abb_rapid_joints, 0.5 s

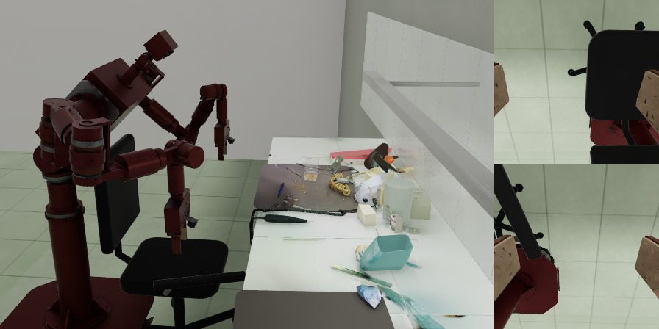R joints 36 35 4 -108 83 87 52, 338 -407 81, 1 1 -100, 2 -100 -1, 74. L joints 1 76 -65 -110 -44 138 -45, 340 403 74, 0 -2 -100, -2 -100 2, 74. Camera 672 -1712 807, -10 93 -34, 99 11 0
T_ROB_R: MoveAbsJ [35.9,35.0,3.6,-107.7,83.3,86.8,51.8], vmax, fine, tool0;
T_ROB_R: g_MoveTo 74.0;
T_ROB_L: MoveAbsJ [1.0,76.0,-64.8,-109.7,-44.2,138.1,-44.7], vmax, fine, tool0;
T_ROB_L: g_MoveTo 74.0;

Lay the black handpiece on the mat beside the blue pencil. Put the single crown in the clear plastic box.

T_ROB_R: MoveAbsJ [35.1,44.1,3.7,-100.9,75.3,84.7,55.1], vmax, fine, tool0;
T_ROB_L: MoveAbsJ [0.9,76.0,-64.8,-109.7,-44.2,138.1,-44.6], vmax, fine, tool0;
